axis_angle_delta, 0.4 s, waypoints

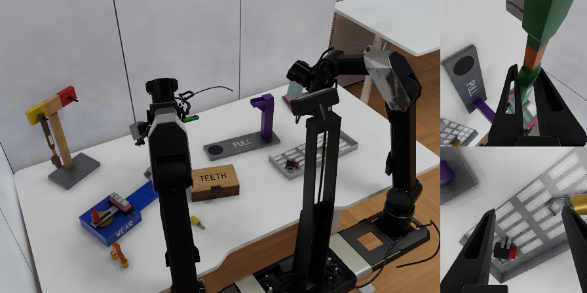R 324 -239 104, 31 -9 -95, -55 -83 -10, 59. L 443 157 164, 67 -33 -67, 70 -4 72, 15. Camera -504 504 922, 68 -36 -65, -48 -88 -1

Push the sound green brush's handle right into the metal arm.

right position: 4.4 -7.6 3.8; rotation: -0.45 -0.87 0.21 27.3; gripper: 6.0
left position: -6.3 14.1 -1.7; rotation: 0.46 0.01 0.89 13.0; gripper: 0.0
